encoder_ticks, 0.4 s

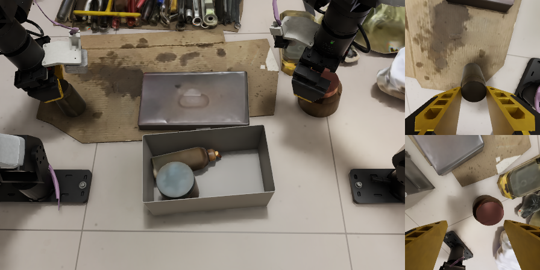R joints 43 81 66 -69 -1 -20, 181 -184 135, 5 8 -100, 89 -45 1, 94. L joints -1 70 49 -68 10 78, 186 330 98, 3 -16 -99, -98 -19 1, 39. Camera -258 -6 707, 47 5 -88, 2 -100 -5
2541,2965,2794,1258,2034,1825,94,2040,2842,2606,1280,2157,2939,39

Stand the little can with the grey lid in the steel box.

2389,2955,2790,1242,1985,1497,94,2040,2840,2631,1253,2158,2939,0
